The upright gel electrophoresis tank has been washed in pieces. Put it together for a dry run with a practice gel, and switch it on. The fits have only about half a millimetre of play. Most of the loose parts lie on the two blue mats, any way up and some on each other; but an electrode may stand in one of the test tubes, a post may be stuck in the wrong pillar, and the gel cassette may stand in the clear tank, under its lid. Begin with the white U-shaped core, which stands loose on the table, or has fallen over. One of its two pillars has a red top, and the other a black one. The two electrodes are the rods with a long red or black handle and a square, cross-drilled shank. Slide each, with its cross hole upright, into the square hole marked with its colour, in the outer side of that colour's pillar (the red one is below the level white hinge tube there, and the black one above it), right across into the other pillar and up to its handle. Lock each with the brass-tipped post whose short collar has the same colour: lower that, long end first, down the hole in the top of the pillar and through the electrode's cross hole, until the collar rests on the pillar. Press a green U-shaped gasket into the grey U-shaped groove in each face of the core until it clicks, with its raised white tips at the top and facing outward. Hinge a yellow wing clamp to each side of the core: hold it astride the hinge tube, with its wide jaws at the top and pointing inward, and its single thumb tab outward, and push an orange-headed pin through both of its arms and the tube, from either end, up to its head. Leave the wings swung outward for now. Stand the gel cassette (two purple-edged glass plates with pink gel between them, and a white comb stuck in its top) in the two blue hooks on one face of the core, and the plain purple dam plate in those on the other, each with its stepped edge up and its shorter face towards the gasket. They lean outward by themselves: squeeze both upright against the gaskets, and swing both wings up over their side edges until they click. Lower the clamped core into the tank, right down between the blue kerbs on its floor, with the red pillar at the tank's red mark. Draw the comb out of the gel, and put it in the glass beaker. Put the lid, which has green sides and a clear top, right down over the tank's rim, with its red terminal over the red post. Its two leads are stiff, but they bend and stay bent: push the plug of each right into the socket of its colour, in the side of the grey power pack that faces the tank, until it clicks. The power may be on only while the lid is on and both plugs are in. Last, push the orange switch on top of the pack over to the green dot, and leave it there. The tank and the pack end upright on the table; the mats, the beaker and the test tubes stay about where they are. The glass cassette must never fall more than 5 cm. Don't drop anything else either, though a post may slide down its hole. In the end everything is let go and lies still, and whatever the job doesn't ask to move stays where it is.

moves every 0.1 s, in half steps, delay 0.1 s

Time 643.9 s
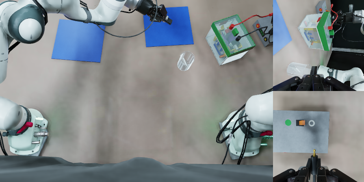C572 R680760413498600498534499406014e644622328 L547735412587536466534407487000e407662364

R461550479504502493490
R482540488504502493490
R493544493503502495490
R499548497
R500550500
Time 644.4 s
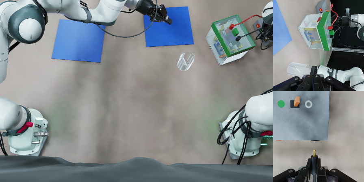C572 R672765409499600500533500406013e642621327 L547735412587536466534407487000e407662364

R503552502
R506550506
R508548505
R507540507
R509536508
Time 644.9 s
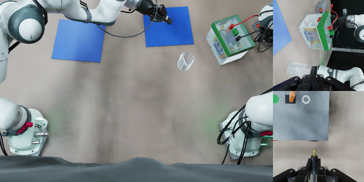C572 R671770408499600499533499406013e642623330 L547735412587536466534407487000e407662364

R511536509
R512536510
R512534510
R512530510
R511526512
